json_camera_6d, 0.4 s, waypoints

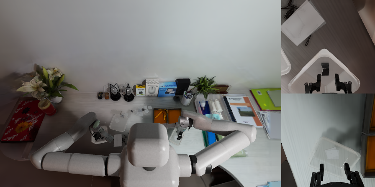R 288 320 1187, 0 58 82, 8 -81 58, 48. L -313 328 1191, 0 59 81, -55 67 -49, 32. Camera 1234, 0 -57 -82
{"right": {"position": [0.288, 0.320, 1.187], "rotation": [-0.997, -0.064, 0.044, 0.078, -0.814, 0.575], "gripper": 0.048}, "left": {"position": [-0.313, 0.328, 1.191], "rotation": [0.835, 0.444, -0.325, -0.550, 0.673, -0.494], "gripper": 0.032}}

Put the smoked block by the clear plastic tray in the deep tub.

{"right": {"position": [0.288, 0.320, 1.187], "rotation": [-0.997, -0.064, 0.043, 0.077, -0.815, 0.575], "gripper": 0.048}, "left": {"position": [-0.311, 0.305, 1.167], "rotation": [0.835, 0.447, -0.320, -0.550, 0.686, -0.476], "gripper": 0.032}}
